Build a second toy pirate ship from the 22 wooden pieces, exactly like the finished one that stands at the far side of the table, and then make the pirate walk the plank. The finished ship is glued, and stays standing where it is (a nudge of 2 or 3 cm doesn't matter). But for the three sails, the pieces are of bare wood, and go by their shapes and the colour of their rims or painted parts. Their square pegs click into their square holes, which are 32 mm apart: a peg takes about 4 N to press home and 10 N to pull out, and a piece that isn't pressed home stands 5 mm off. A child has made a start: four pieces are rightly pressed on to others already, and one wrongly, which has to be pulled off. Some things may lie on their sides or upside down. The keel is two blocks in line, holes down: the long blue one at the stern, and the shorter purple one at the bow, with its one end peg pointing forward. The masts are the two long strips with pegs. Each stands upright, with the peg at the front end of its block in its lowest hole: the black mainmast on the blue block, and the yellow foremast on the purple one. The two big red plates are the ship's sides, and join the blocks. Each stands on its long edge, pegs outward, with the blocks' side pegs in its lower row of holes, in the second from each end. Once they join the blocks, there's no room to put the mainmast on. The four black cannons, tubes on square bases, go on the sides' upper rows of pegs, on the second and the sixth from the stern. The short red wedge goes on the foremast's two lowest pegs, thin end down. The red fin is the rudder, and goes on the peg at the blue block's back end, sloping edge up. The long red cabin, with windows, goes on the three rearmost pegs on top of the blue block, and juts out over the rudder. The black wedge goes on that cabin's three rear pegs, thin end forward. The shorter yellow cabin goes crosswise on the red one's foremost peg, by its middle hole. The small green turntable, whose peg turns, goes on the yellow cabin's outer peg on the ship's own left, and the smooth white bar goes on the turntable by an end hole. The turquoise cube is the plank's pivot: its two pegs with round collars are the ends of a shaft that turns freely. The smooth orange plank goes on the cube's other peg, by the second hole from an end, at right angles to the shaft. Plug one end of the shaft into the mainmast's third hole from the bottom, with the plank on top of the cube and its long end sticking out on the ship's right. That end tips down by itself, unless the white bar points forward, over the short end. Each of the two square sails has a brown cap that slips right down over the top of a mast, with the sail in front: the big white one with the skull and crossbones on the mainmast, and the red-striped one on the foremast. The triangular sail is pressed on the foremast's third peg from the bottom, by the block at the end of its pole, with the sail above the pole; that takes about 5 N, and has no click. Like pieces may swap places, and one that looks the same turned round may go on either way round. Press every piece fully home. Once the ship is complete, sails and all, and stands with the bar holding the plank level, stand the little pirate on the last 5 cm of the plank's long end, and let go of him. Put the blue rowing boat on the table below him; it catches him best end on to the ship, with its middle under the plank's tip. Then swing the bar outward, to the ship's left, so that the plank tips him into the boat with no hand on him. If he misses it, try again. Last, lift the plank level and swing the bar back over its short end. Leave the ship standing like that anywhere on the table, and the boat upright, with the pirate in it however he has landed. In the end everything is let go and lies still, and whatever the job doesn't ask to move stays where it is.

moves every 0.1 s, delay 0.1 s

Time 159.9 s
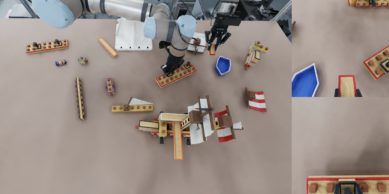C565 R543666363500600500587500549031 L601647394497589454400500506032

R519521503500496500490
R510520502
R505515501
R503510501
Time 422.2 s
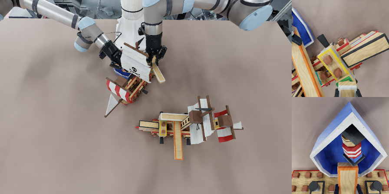C565 R483666370568559455555500583031 L517650365510597476592500539031

R497478500514501522490
R498477500515501522490
R498476499515501523490
R500476499515501522490
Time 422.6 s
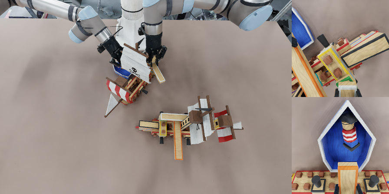C565 R483661371553577464555500583031 L517650365510597476592500539031

R501477498514500522490
R501478497513500519490
R502480497512500518490
R502483497510500515490
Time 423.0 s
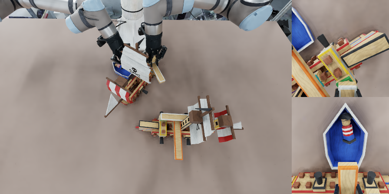C565 R483657371540587473555500583031 L517650365510597476592500539031

R502486497508501512490
R502490497506501508490
R502493497503501505490
R501495498502500503490
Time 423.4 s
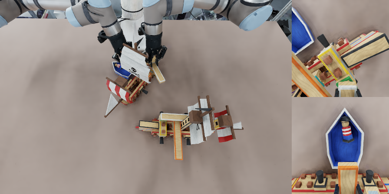C565 R483653370530593480555500583031 L517650365510597476592500539031

R501497498
R501498498
R501498498
R501498498
